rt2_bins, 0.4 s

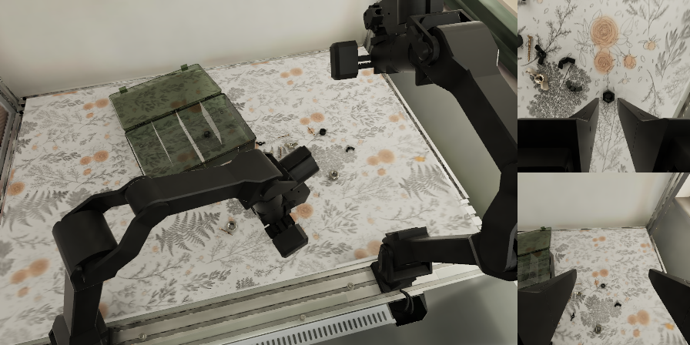R 353 -315 294, 76 -2 -65, -3 -100 -1, 86. L 160 -90 45, 6 -16 -99, -95 -30 0, 22. Camera -119 7 716, 52 -12 -84, -23 -97 0

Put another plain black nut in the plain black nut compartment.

0 128 128 128 128 128 128 0 129 129 128 129 127 129 187
